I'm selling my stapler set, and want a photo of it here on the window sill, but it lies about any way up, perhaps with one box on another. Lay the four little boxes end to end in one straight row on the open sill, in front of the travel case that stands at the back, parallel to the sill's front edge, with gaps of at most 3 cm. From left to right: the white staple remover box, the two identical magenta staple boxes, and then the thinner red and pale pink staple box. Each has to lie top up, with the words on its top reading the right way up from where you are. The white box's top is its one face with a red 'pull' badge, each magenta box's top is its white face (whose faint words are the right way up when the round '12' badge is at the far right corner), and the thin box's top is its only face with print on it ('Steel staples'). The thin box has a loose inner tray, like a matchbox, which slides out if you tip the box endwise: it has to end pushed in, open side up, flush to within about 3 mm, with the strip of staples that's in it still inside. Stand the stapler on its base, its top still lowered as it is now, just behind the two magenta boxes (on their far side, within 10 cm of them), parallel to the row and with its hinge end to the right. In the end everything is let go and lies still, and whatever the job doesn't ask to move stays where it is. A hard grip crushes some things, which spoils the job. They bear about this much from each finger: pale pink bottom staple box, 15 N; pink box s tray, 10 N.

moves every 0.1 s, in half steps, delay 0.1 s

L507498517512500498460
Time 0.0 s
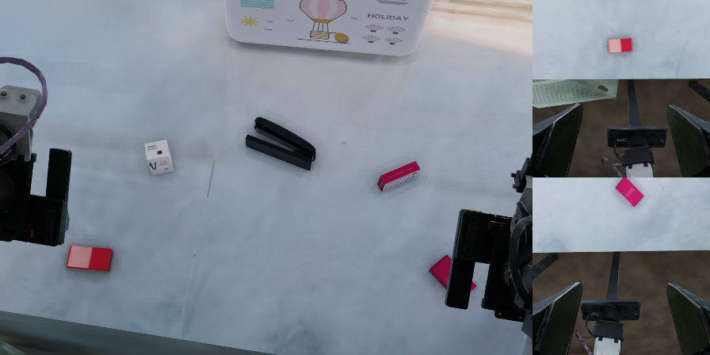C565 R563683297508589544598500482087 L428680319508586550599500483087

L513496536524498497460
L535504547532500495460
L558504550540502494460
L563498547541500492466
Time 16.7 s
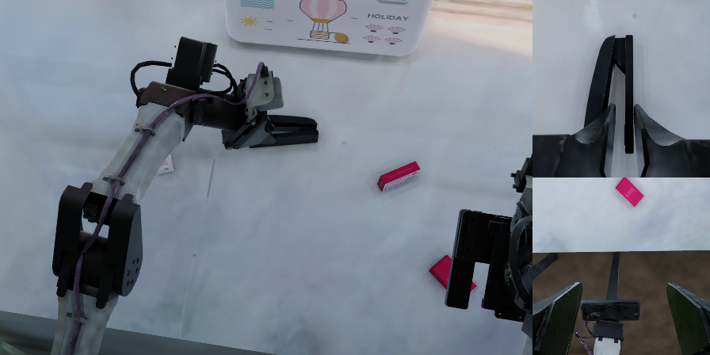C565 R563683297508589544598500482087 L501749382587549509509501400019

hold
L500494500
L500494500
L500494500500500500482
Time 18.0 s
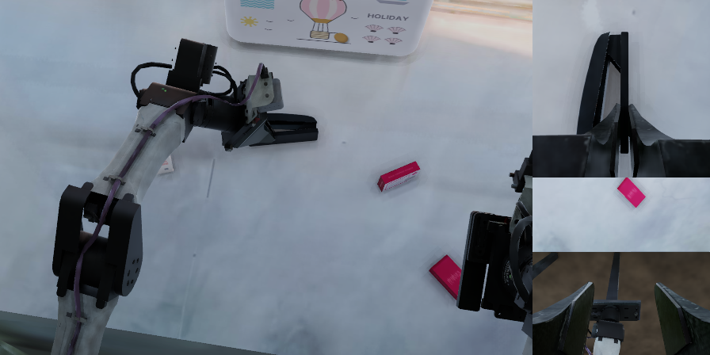C565 R563683298506589545599502485061 L501750382586550509510500400008

R477530550510470525500 L510400501525502488493
R475536554508470525500 L516372500534502485493
R475538554508470525500 L523348503544504480493
R480524541508478517500 L524360515542504480493
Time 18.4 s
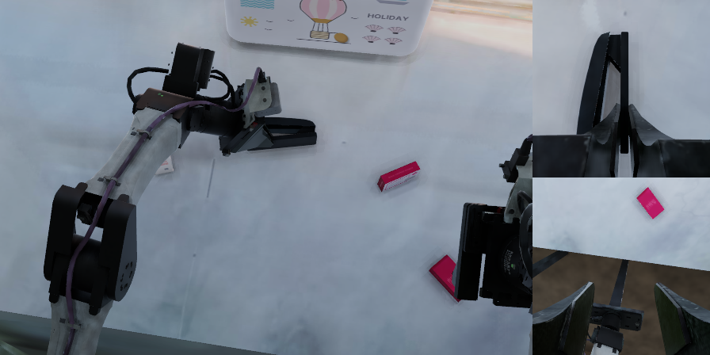C565 R560687303491588547599512496061 L500746378587549510510501401008

R478530542509476519500 L533376493543508478493
R475534548507474523500 L537402464541510474493
R476536546505476521500 L536420452535512475493
R475546552504474526500 L546414451544516469493
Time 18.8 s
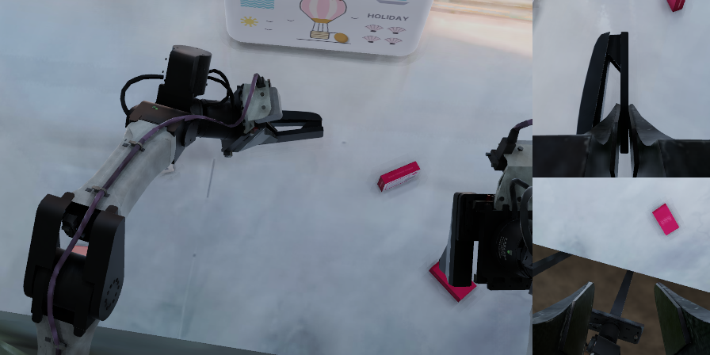C565 R558691309479586547598520507061 L503739373589543514510511401008

R471546553506470527500 L552402456553518464493
R472536544507474523500 L543402463550516467493
R470542547508472525500 L549400461553520464493
R465542550508470527500 L550402456559522461493
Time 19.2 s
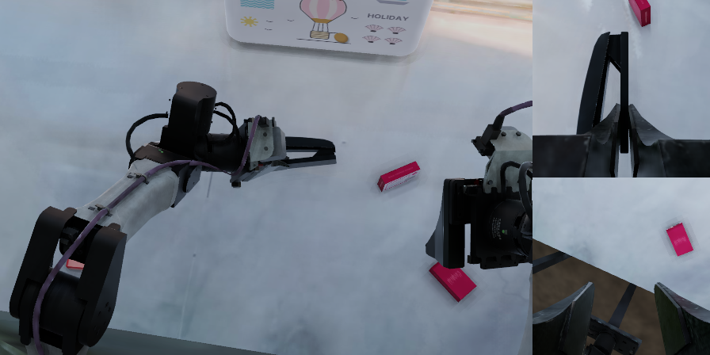C565 R556698317466583544594530517061 L507738363593534513506520402008

R467536541506474525500 L541410462552520466493
R466542545504472528500 L544410453555522464493
R462538548506470529500 L545404449561522461493
R466524541510474525500 L536408456556520466493
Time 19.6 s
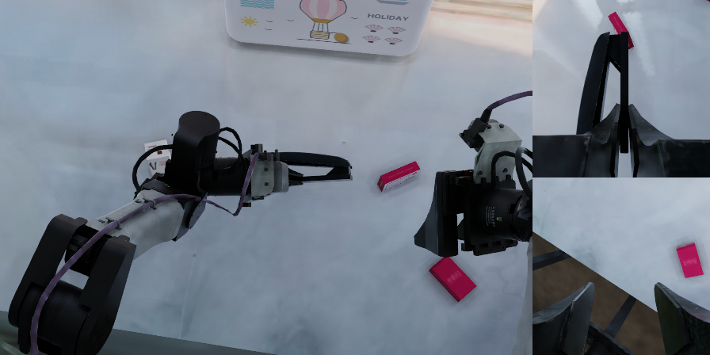C565 R553706323453579540588540526061 L512738354597522510502533406008

R464524544510474525500 L536418454550520467493
R466520541509476523500 L533424459546518469493
R466520543507478523500 L528442454540518472493
R470516529503482518500 L521452467533514479493
